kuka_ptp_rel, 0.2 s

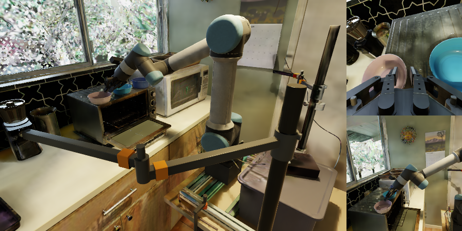R joints -168 -89 116 -160 -78 12, 540 309 310, 61 35 -71, 20 -94 -29, 26. Camera -422 823 642, 63 -65 -42, -72 -69 0

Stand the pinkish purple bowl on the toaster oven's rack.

PTP_REL {A1 0.00, A2 0.30, A3 0.11, A4 -0.40, A5 0.00, A6 0.00}
GRIP(25.6)
